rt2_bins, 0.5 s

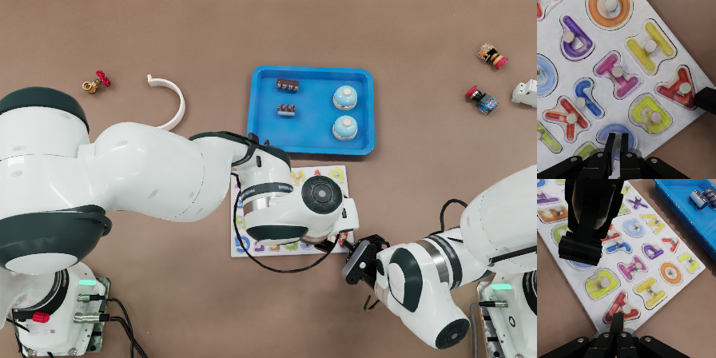R 107 -140 22, 59 35 -73, 77 -53 37, 0. L 121 -40 19, 0 0 -100, -61 -79 0, 9. Camera -110 23 1043, 35 3 -93, 1 -100 -3

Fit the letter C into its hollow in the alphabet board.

0 128 128 128 128 128 128 255 128 128 154 128 128 128 177
